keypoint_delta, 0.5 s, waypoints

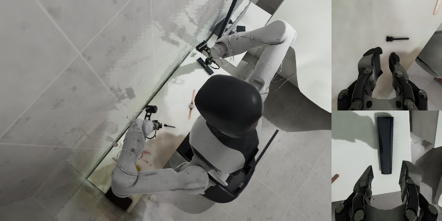R 295 1303 628, -10 99 14, 78 -1 62, 52. L -40 1300 198, 36 91 21, 93 -34 -13, 13. Camera 1383, 0 98 22, 100 0 0

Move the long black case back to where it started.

R500498500495500497502500503 L500500500
